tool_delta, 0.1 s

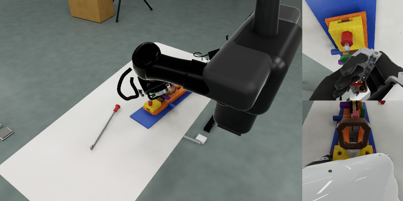R 183 799 1091, -56 52 -65, -75 0 66, 74, tips -35 95 226, -26 185 201, -40 120 158, -60 125 150, -80 130 142. L 24 739 917, 48 79 39, -61 -3 79, 17, tips 36 129 220, 32 162 207, 41 123 159, 61 128 151, 82 134 144. Camera 841, 0 65 76, 100 0 0

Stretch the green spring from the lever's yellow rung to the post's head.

R500500500500500500454i500500500l500500500 L497501504500500500483t500499500
